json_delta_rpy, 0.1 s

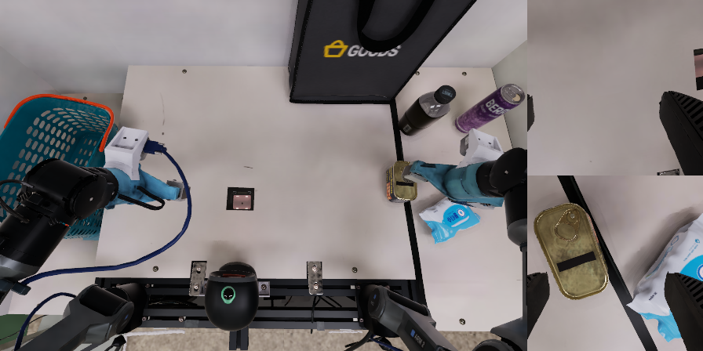R 248 -398 259, 18 -8 -98, -41 -91 0, 89. L 244 205 281, 27 -4 -96, -17 -98 0, 96. Camera 107 -24 835, 28 0 -96, 1 -100 0

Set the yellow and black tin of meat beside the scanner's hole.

{"right": {"position": {"x": 3.9, "y": 5.1, "z": 1.1}, "rotation": {"roll": -0.2, "pitch": -0.2, "yaw": 2.9}, "grip": 0.93}, "left": {"grip": 1.00}}
